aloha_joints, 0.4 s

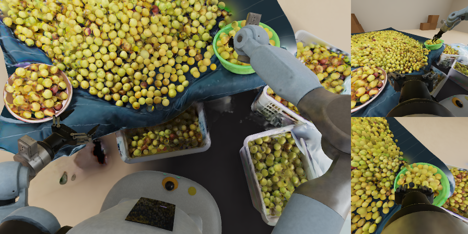R joints 28 67 -83 59 133 -26 37, 738 -160 489, 49 -1 -87, -1 -100 0, 39. L joints 108 -77 -72 -137 -16 34 42, 301 316 573, 78 -25 -58, -30 -95 0, 104. Camera 175 -23 1357, 24 5 -97, 21 -98 0
[1.891, -1.350, -1.250, -2.386, -0.281, 0.594, 0.725, 1.00, 0.483, 1.171, -1.456, 1.037, 2.324, -0.457, 0.648, 0.37]

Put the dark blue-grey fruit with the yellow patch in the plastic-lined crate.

[1.891, -1.350, -1.250, -2.386, -0.281, 0.594, 0.725, 1.00, 0.637, 1.084, -1.499, 1.297, 2.371, -0.476, 0.689, 0.42]
